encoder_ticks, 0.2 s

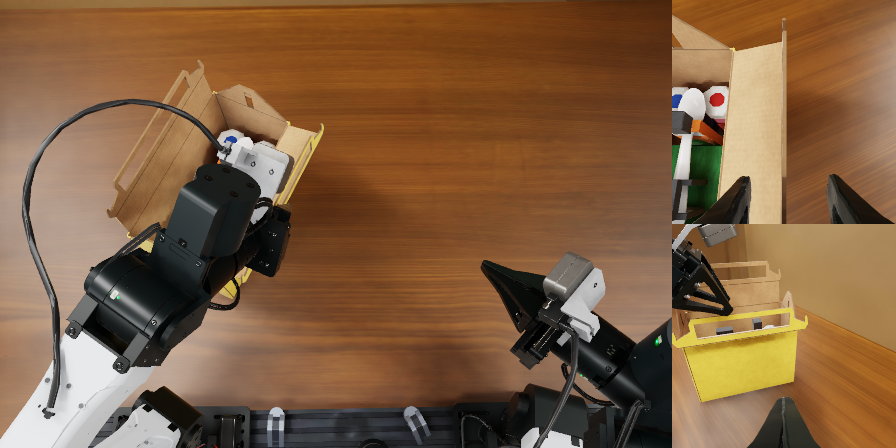R joints -16 22 46 -41 -59 -18, 163 -141 338, 69 70 -17, 71 -70 2, 0. L joints -33 62 68 -52 -6 -7, 258 98 282, 63 -30 -72, -42 -91 2, 39. Camera 28 21 917, 31 0 -95, -1 -100 0
1866,2303,2567,1583,1373,1848,0,1673,2758,2826,1454,1977,1967,39

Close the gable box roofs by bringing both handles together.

1866,2303,2567,1583,1373,1848,0,1673,2747,2793,1469,1978,1969,33
